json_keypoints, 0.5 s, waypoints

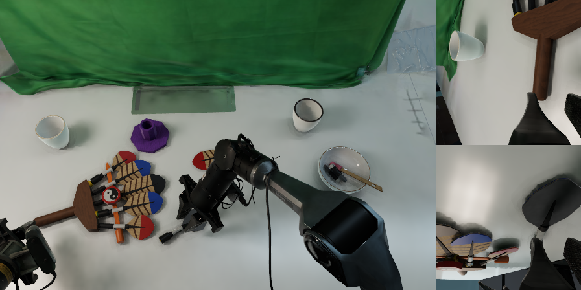R 280 69 41, -32 46 -83, -84 -54 3, 28. L 247 394 64, 76 -1 -65, -63 -29 -73, 34. Camera 12 15 824, 51 -2 -86, -1 -100 2
{"right": {"points": [318.7, 13.9, 139.8, 300.3, 82.2, 40.0, 260.0, 56.7, 41.3]}, "left": {"points": [155.6, 394.7, 141.9, 229.8, 386.3, 44.2, 263.5, 401.7, 83.2]}}

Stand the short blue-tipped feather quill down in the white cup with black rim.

{"right": {"points": [314.2, 25.0, 119.8, 296.5, 94.1, 20.4, 257.0, 68.9, 21.0]}, "left": {"points": [155.2, 394.0, 141.0, 229.5, 385.8, 43.3, 263.1, 401.3, 82.5]}}
